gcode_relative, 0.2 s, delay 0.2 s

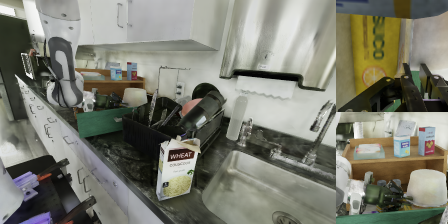R 538 177 110, 92 -31 -23, 23 -1 97, 19. Camera 91 -488 352, 75 58 -32, 63 -77 9

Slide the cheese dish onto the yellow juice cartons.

G91 G1 X-7.5 Y-0.8 Z27.6 A0.9 B0.0 C-0.1 S18.2
